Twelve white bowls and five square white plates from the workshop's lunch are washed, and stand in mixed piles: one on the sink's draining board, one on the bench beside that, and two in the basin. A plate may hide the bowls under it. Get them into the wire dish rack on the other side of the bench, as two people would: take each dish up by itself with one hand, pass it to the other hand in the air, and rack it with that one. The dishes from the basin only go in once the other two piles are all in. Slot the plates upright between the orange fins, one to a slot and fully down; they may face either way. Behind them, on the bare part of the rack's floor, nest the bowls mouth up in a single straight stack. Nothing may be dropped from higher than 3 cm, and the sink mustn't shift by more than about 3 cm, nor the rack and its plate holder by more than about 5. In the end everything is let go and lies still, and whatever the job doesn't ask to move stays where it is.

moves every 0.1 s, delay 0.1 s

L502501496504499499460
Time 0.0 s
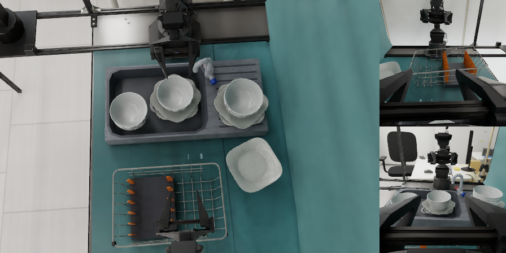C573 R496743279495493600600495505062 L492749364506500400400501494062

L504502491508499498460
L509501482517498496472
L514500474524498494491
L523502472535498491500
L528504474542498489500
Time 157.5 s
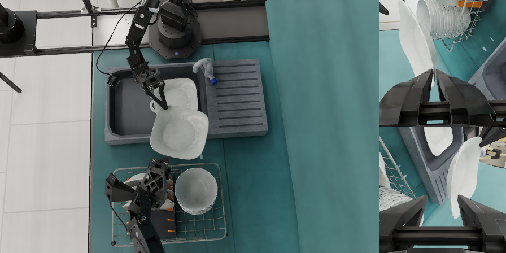C573 R484750299523561576516421559042 L482756341543541419481591536003

L498497499
L498498499
L499498499
L499498499
hold
R504499501496498501500
R508499502492496502500
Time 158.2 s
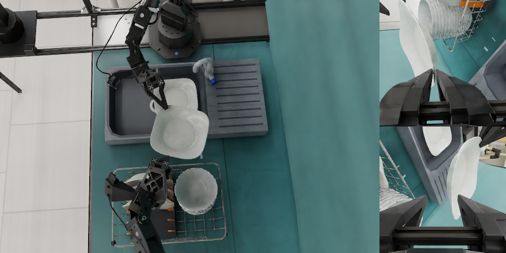C573 R484750299523562575516421560042 L483755341543540419481592535003

R513500508490497503500
R514502514490497503500
R510509519493498503500
R505514521497499502500
R501512517
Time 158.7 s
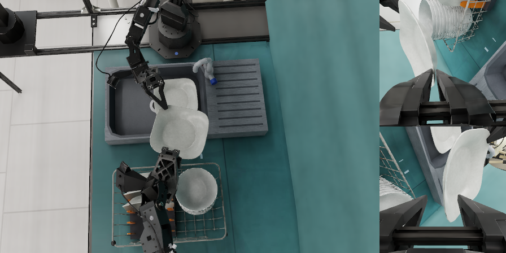C573 R491751304519571568515429569042 L482755340543540419481592535003

R499508512
R499504507500499501490
R499502503500499501490
R499501501500499500484
R498502501499499500489
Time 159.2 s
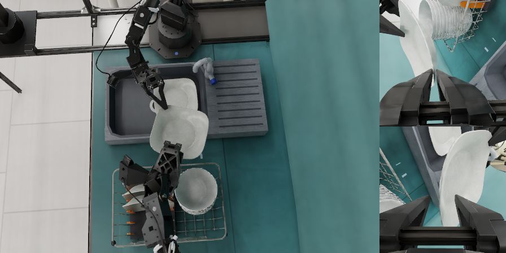C573 R491753308518571568515430569031 L482755340543540419481592535003

R498502501499499500483
R499502500499499500488
R499501500500500500483
R500500500500500500488
hold
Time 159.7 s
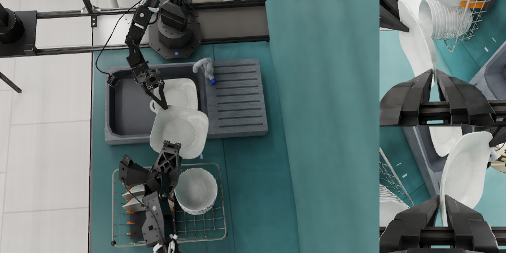C573 R491753308518571568514430570004 L482755341543540419481592535003

hold
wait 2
L501500500500500500532
L500500501500500500532
L499500503501500500522
L498500505
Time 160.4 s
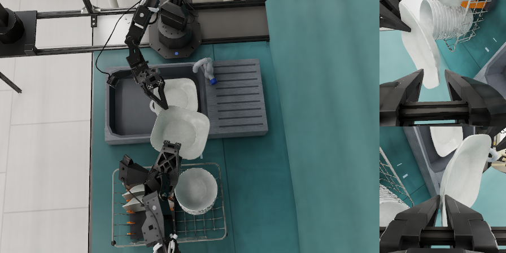C573 R491754308518572567515430570003 L482754340543540419481592535031

R499496498499504501498 L495497509
R498494496497508501498 L493495513
R494485490493518503498 L490493519
R490478485489526504498 L487493524500499501500
R486470478485537508498 L485501527502494502500
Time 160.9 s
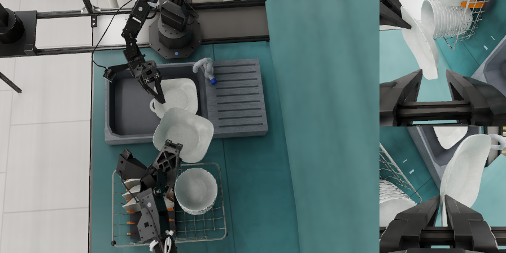C573 R491752306526577559529436571003 L480751345543539419481592535033

R485465474483545511498 L484512528505489502500
R483463470483549516498 L483527525507480504500
R483464469485549518498 L482538522508473506500
R483468468488549521498 L481548520509468507500
R484473469491550522498 L482553520509466508500
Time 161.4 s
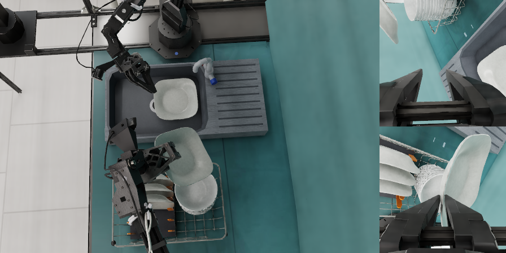C573 R483738294532593516585464539003 L472759355559548435465587534033

R485480470496550524498 L482555520509465509500
R485486470499549524498 L482555519508464510500
R484493470504549524498 L483555519506465511500
R484497468508548524498 L484555519505465511500
R484506468512548522498 L490552518504468510500
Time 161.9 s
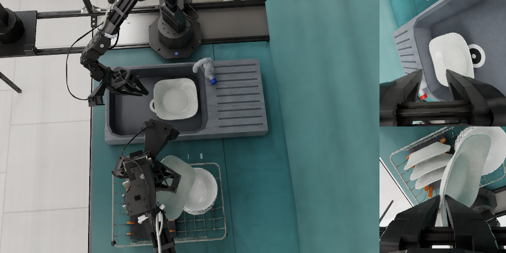C573 R476733283500600502592500461003 L462783363572565476437576516033

R484513469515548520498 L495548516503471509500
R485518472517545516498 L502540513502479506500
R484520474519541513498 L507533510502485505500
R486523477518535509498 L509522507501491503500
R489524480518530506498 L511515507501494501500
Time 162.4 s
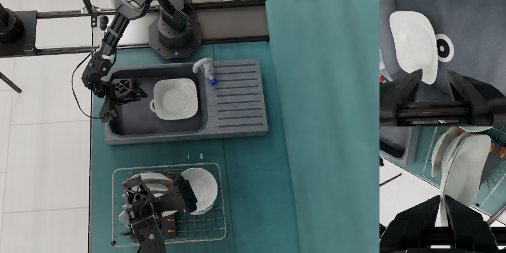C573 R470738272486593535535537414003 L460800367568574501426568495033

R493527486517522502498 L510509507502497499500
R495528490516516499498 L508506508502498499500
R498526495512508498498 L507504508502498498500
R499522497509503497498 L507504508502498498500
R502514500506501497498 L507503507502498499500
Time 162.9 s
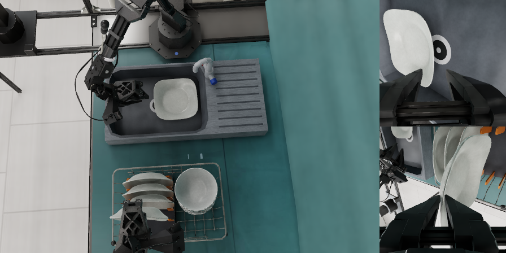C573 R466748266494581558504558419003 L461803367567574502426567493033

R501509500503499497498 L507503507502498499500
R501505500501498497498 L506502506
R501504500500498497498 L504500503
R501504500500499497498 L502500501
R501504500500499497498
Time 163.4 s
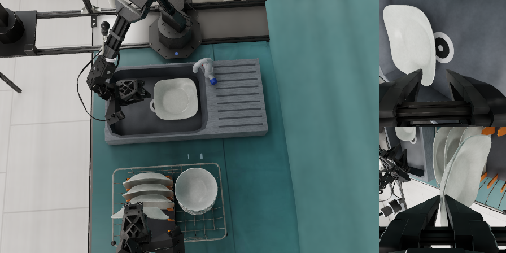C573 R466749266495579561503561421003 L462804369568574504427568494033

R500503500
R500503499
R500502500
hold
hold
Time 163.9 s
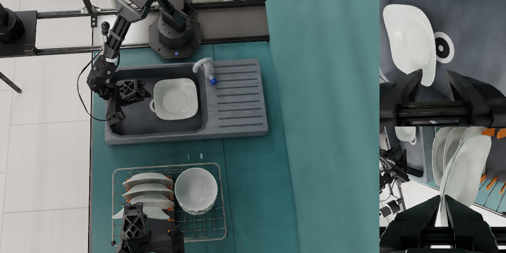C573 R466750266496579561505561421003 L463804369568574505427568494033

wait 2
R504505502499496500498 L504508500
R509511504498492500498 L507516498501499501500
R510526503498494501498 L516523499
R507538501 L523527501
R502547498 L521521502500500499486
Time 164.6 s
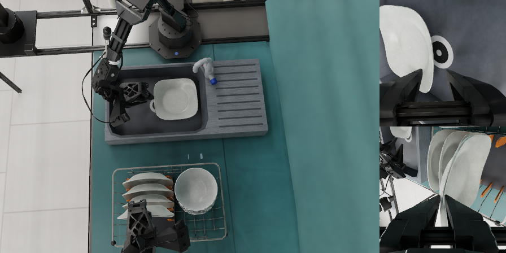C573 R469757267494581559513559420003 L466809368566575506426567493033

R501548497499500502498 L516513502500500499486
R500538499498500502498 L508507502501501499489
R501528501 L504504501
R501518501498501501498 L501503500501501499495
R500512500 L501503500
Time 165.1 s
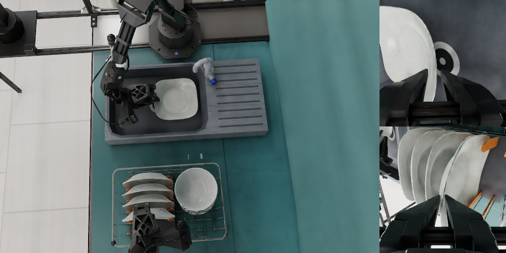C573 R469774266491582557514558420003 L471813369567574506426567492016

R500506500 L501503500
R501504500 L500502500
R501502500499502501514 L500502500500500500486
R501502500499502500514 L500501500500500500486
R501501500499502501510
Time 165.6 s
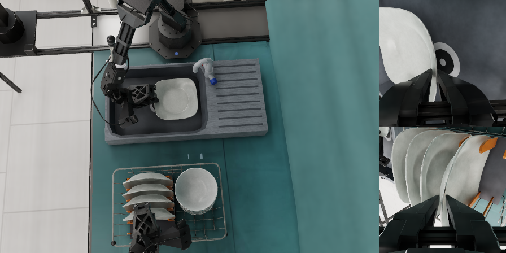C573 R469776267492582557514557419010 L471813369568574506427568493004

hold
R500499498 L498499501
R501496498 L497496501
R501488493 L496490502500500499496
R501479488 L494484503500500498496
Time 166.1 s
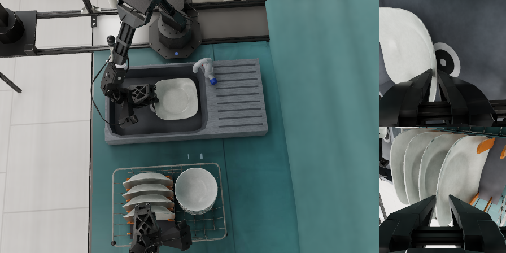C573 R469776266492583556512556418015 L471813369568573506427568493004

R504471493502498501500 L490474504500500497496
R508467500504496501500 L485465503499501497497
R515468515507495502527 L481450501499504495497
R520469526509494503527 L480438500499505493497
R522471534510494504516 L487431484497520494497
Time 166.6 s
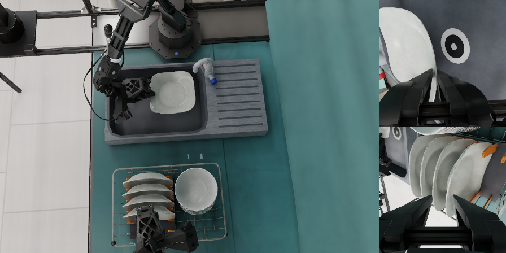C573 R473765266489580559518560422033 L468802372573568508432573496003

R521471536510494505500 L495428468497534494497
R520472537510495505500 L505432452495546496497
R519473537510494506500 L510437443494551498497
R518473540510494506500 L514441441493554499497
R519474543510494507500 L517443441493554499497
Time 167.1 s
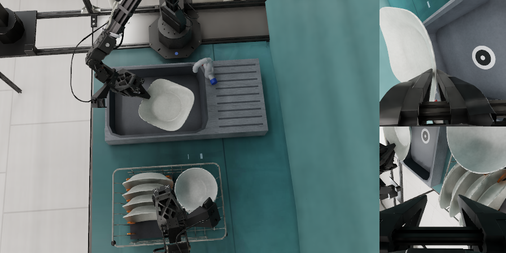C573 R484755281480571567526570433042 L467776356567564463446577534003

R514480544510494506500 L516449449493546499497
R510485543509495506500 L513455457493539500497
R503491533506498505500 L508468472495526500497
R499494523504499504500 L505475482495516501497
R498495512503500502500 L501484491496508501497
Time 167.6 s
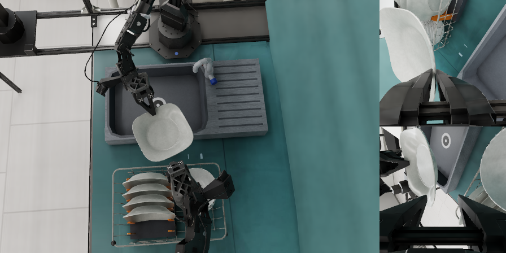C573 R490752297471564571526577441042 L473761338535562429475579556003

R498494506503500501500 L499488496497503501497
R498492504503500501500 L499491498
R499492503 L499490498
R499492502 L499490498
R498492502 L499489498497501500497
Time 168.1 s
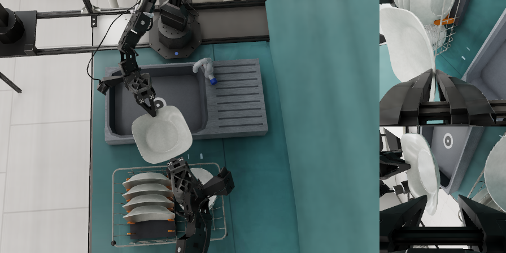C573 R490752299470563571525577442042 L473760337531561428477579557003

R499494502 L499490498497501500497
R499495501 L499492498
R500497501 L499494498
L499496498
L499497498
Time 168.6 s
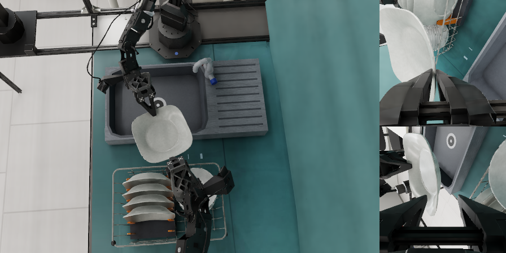C573 R490751299470562572525578443042 L473758337531560426477580556003

L499498499
hold
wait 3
R498504504497500499500
R496507509494500499500
R492510516492499499500
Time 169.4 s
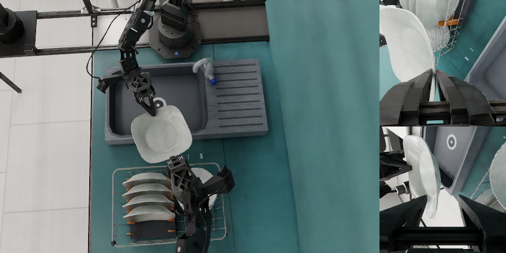C573 R490751300471563572525578442042 L473758336531560426477580555003

R489511521491498498500
R491509517494499498500
R493507512497499499500
R497505506498500500490
R498503503499500500490
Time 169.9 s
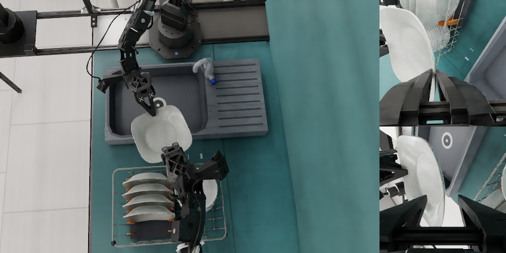C573 R487754307471569566527573437041 L473757336531560426477580555003

R499502501499500500483
R499502500499500500488
R499503500499500500483
R499503500499500500489
R499502500499500500483
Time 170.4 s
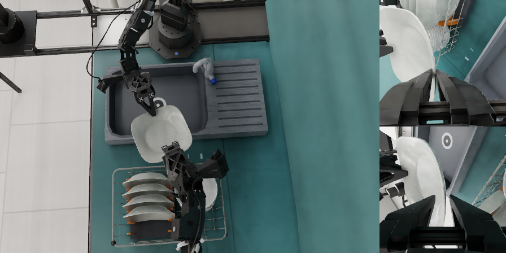C573 R487754307471569566527572437015 L473757336531560426477580555003

R499501500499500500487
hold
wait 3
L500500500500500500532
L500500500500500500532
L500499503501499501522
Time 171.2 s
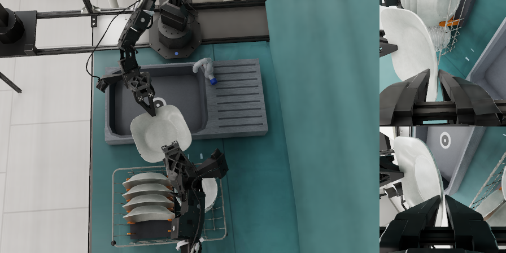C573 R486755307471570565528571436003 L473757336531559425478581555021

R500498500 L498499505
R499494497500496499498 L497496509
R499492495498493499498 L494494513
R497485487493481495498 L489488520
R497479481489472492498 L486484525
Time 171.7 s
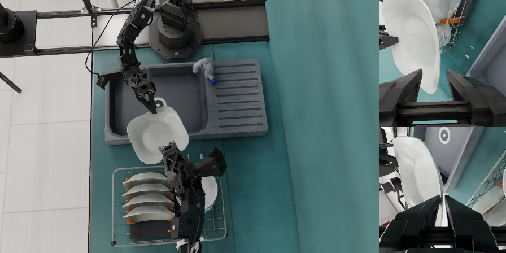C573 R485753306467572561534569436003 L473754339532559426476581554033

R495472472486461488498 L488476533
R493467467484454484498 L490471539
R493466464486451480498 L496468543
R492466463488450478498 L499467544
R490471462492449476498 L503469541
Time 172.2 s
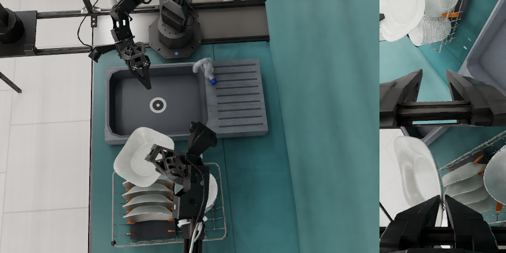C573 R482741294461590519582543463003 L471740354531559425476581554033

R491476463496448475498 L504471539
R492484463500449475498 L503478532
R493490464503450475498 L501483526
R494497465509450476498 L500490517
R495500464513450478498 L499495511
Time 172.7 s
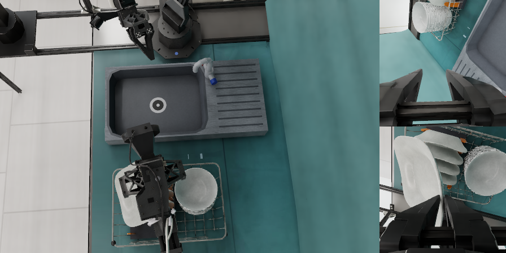C573 R476733280494600498592506539003 L473728369530559425474580553033

R495509464517451480498 L498500504502501497500
R496516465519451482498 L496502501501501498500
R496522467522451486498 L495504499502501498500
R495527468524451489498 L495505499502501498500
R496533474525458492498 L496505499
